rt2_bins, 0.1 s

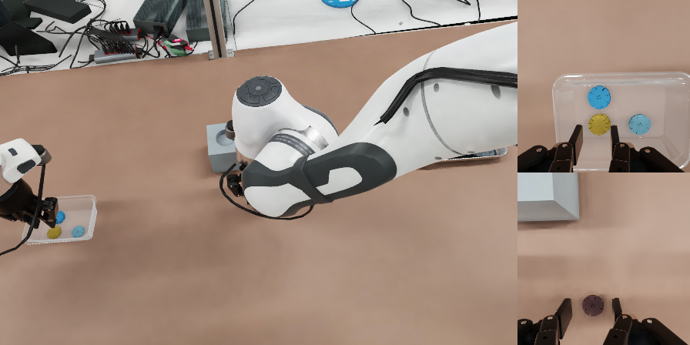R 459 -57 37, 1 3 -100, 0 -100 -3, 49. L 453 429 53, 0 1 -100, -9 -100 -1, 34. Camera 57 -42 799, 52 -2 -85, -11 -99 -4

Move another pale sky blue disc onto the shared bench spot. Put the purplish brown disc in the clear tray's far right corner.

0 134 110 131 128 128 128 111 128 109 132 128 128 128 157
